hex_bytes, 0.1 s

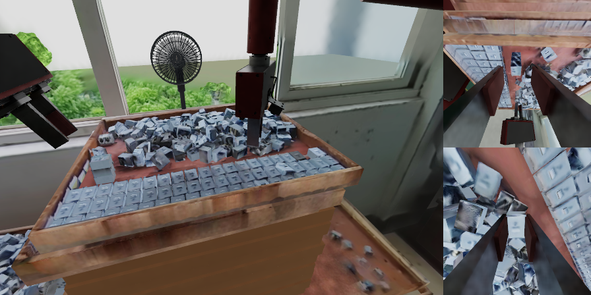R 65 205 406, -1 100 -1, -33 -1 -94, 19. L -262 139 307, 40 91 10, -27 1 96, 33. Base. Head -14 30. Camera 223, -1 49 87, 100 2 0

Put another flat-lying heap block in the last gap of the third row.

8097F57EF7FD807810FFF800800800800800800A4B800800800800800
